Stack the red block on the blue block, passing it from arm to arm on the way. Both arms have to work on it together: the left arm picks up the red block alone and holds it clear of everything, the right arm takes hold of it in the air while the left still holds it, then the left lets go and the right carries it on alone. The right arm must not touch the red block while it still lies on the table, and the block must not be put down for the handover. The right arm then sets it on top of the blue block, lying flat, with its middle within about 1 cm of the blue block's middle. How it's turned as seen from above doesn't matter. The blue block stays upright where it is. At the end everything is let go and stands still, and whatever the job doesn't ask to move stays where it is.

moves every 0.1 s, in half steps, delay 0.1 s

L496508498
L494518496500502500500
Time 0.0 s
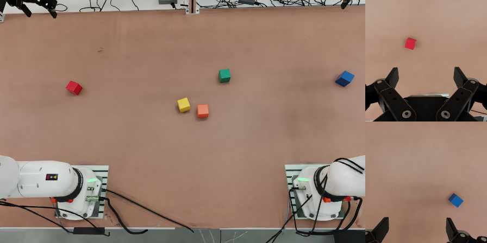C572 R649660408504600501600496501088e640595288 L376649396499600496600501491088e377593280

L486542492500504500500
L478560490502508500500
L468576483502510500500
L464582477504512500500
L465582469504512500500
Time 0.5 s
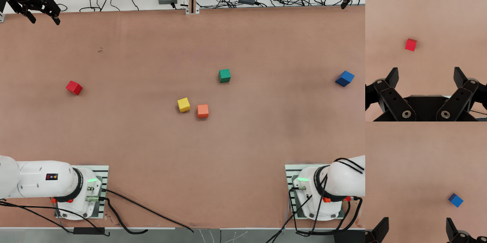C572 R649660408504600501600496501088e640595288 L373661396499600495599501488088e377593279

L465580465504512500500
L467578463504512500500
L467576465506512500500
L467576467506512500500
L467578467506512500500
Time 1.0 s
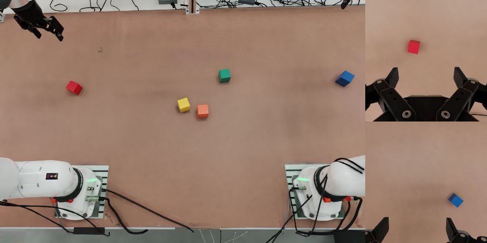C572 R649660408504600501600496501088e640595288 L368677393499600496598500481088e376592277

L467578467504512500500
L467578467504512500500
L467576469504512500500
L467576471504512500500
L466576473504512500500
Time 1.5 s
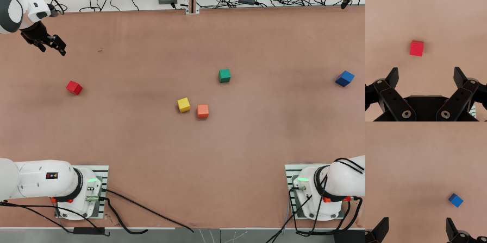C572 R649660408504600501600496501088e640595288 L362694389499600497597500474088e375592276

L468578475504512500500
L468580479504512500500
L470584481504512500500
L472588485504510500500
L472590487502510498500
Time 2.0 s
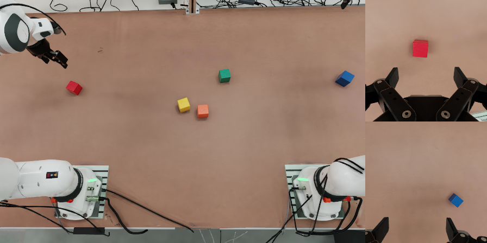C572 R649660408504600501600496501088e640595288 L357707385499600498595500469088e375593277

L474590488502512498500
L478584492502510498500
L486562496502508498500
L492552498502506498500
L494542500504506498500
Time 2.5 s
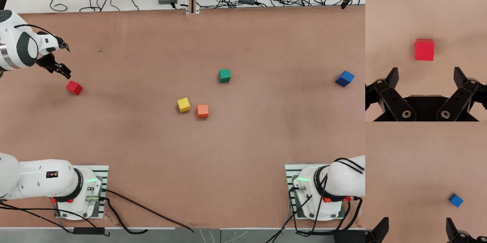C572 R649660408504600501600496501088e640595288 L353723383499600498593500463088e373594284

L496538500504504498500
L494534498
L496530498
L496524500
L498522502
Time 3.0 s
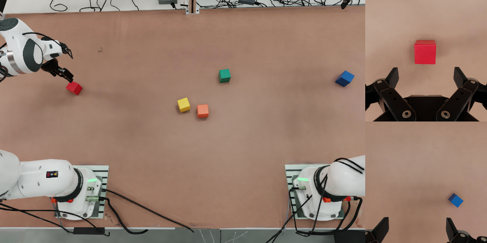C572 R649660408504600501600496501088e640595288 L352730382498600499592501461088e373595288

L498520502
L498520502
L498518502
L500512502
L500508502
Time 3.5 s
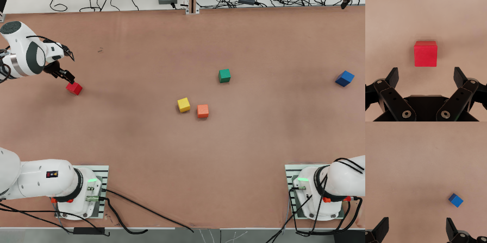C572 R649660408504600501600496501088e640595288 L352734382498600499592501461088e373596290

hold
hold
hold
hold
hold
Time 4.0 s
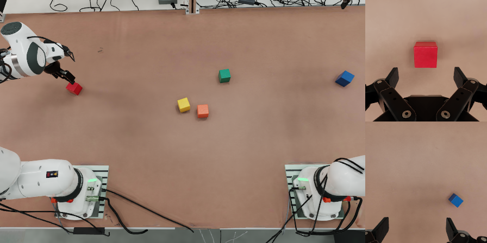C572 R649660408504600501600496501088e640595288 L352734383499600499592501461088e372596290

hold
hold
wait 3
L502514500
L502528500
L502552502
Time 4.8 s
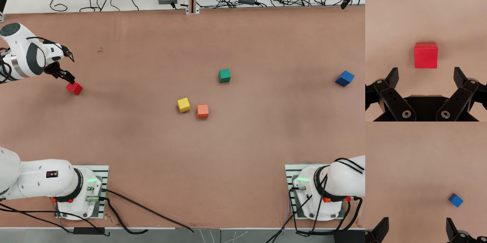C572 R649660408504600501600496501088e640595288 L352735382500600500592500461088e372597292

L502566502
L502558504
L504556504
L504546506
L506540506
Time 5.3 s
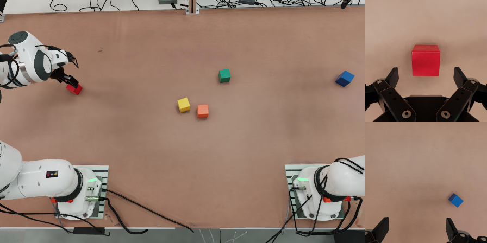C572 R649660408504600501600496501088e640595288 L352746382499600500592501461088e372599297

L506534508
L508526508
L506522508
L506518508
L506518508
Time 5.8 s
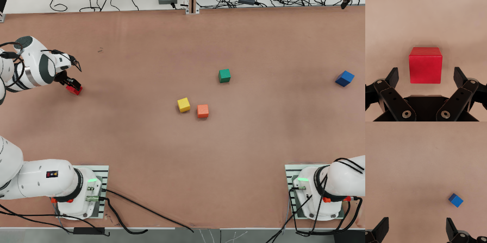C572 R649660408504600501600496501088e640595288 L352750382499600500592501461088e371601301

L506520508
L506520508
L506516508
L506510510
L506506510
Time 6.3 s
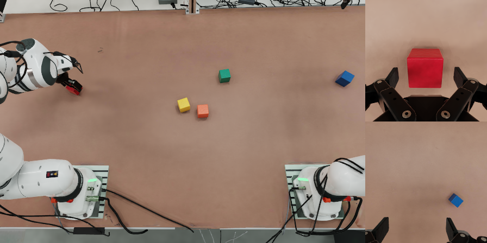C572 R649660408504600501600496501088e640595288 L352753381499600500592501461088e371603303

L506502510
L506502510
L506502510
L504502510
L502502508
L500502506
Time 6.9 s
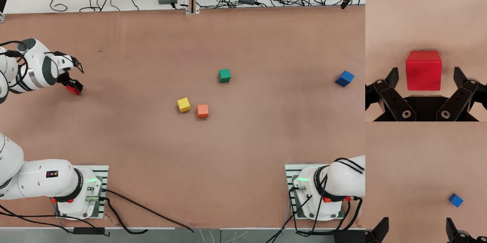C572 R649660408504600501600496501088e640595288 L352754383499600500592501461088e371603304

hold
hold
hold
L500498496
L500498496
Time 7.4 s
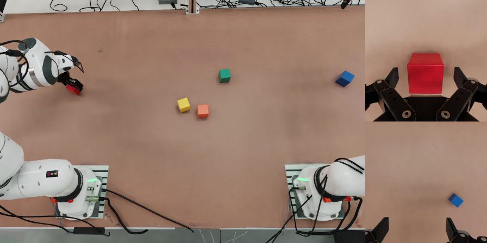C572 R649660408504600501600496501088e640595288 L352754383500600500592500461088e371603305

L500498496
L502498496
L502498496
L502498496
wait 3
L500496500500502500460
L500496500500502500460
L500496500500502500460
L500496500500500500460
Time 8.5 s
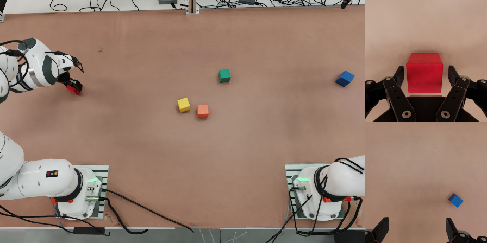C572 R649660408504600501600496501088e640595288 L352754383500600500592500461058e371603305

L500496500500500500460
L500498500500500500460
L500498500500500500460
L500498500500500500460
hold
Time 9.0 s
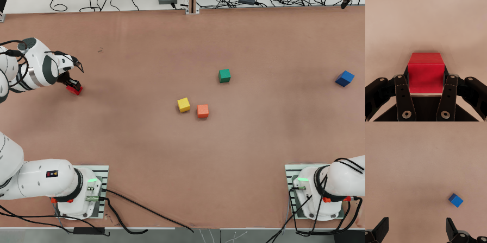C572 R649660408504600501600496501088e640595288 L352754383500600500592500460050e371603304

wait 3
R496502500 L500486500
R492502498500500502500 L500474500
R484506498500500506500 L500446500
R474508496500500510500 L500422500
R472508495500500512500 L498422498
R462510493502500516500 L506416496496494498490
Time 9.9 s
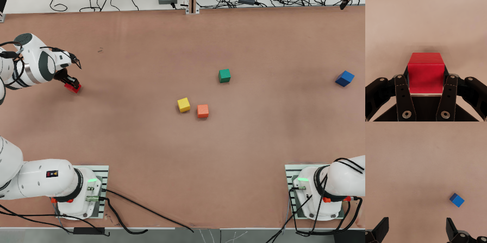C572 R648661407502600500600498501088e640595288 L353745383501600499592499460050e371600299

R456512491502500518500 L514414494490488494490
R452514491502500518500 L518418496486484492490
R446514487502500522500 L534420501482478490490
R442514485504500524500 L546426505478474488490
R444510485504498522500 L552438507478474488490
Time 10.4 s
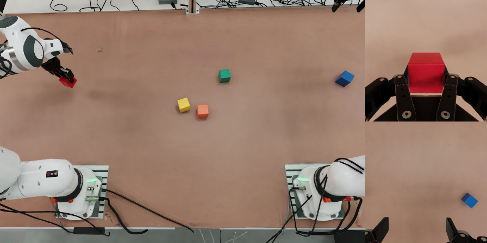C572 R640664407492600499600508500088e640595287 L358729381508599490594489468050e373596290

R444510481504498522500 L562442511476472488490
R440508479504498524500 L568446511476472488490
R442506479504498524500 L566452511476472490490
R440508477506498524500 L568454513476472490490
R436510475506498526500 L570458513474470490490
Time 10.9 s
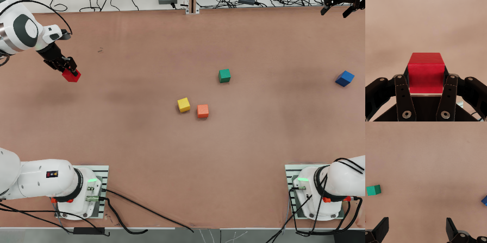C572 R631668405480598499598520500088e640595287 L370716381520595478596476484050e374596290

R444506477506498522500 L556470515478474492490
R440508475504498524500 L558476519478474492490
R432510475503500528500 L564478519476472492490
R424512475505500532500 L574478519472470489490
R422514473505500532500 L580478519470470489490
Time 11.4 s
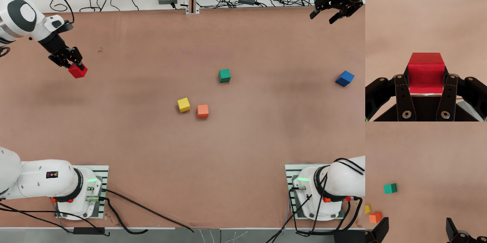C572 R620671403465594499594535499088e640594285 L384706380533589469594466502050e374597291

R422516473505500532500 L582480522470470489490
R423514471505500532500 L584484524470470489490
R423512471505500532500 L586490524470470489490
R422512473505500532500 L586494522468470489490
R422512473505500532500 L588500522468470489490
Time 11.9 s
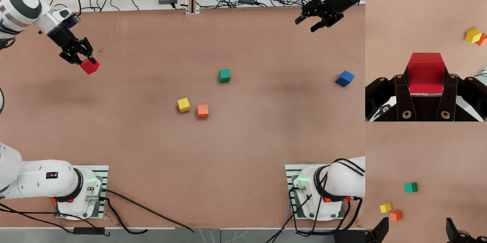C572 R606676400448585499585552500088e640594284 L401698380548579461588458522050e375599296

R422512473505500532500 L588504520468470489490
R424512473505502532500 L590510520468470489490
R424512475505502530500 L590514520466470491490
R424512475505502530500 L590518520466468491490
R424510477505502530500 L592520520466470491490
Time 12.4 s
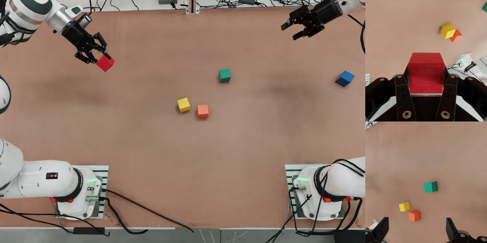C572 R593681397433574499574567500088e639594283 L419695381562566457578454543050e376601301

R424512479503502532500 L592524518466470491490
R426512481503502532500 L592524518466470489490
R428516483503502530500 L592526516466470491490
R428520487503502530500 L592528516466470491490
R426524489503504530500 L592532514466468491490
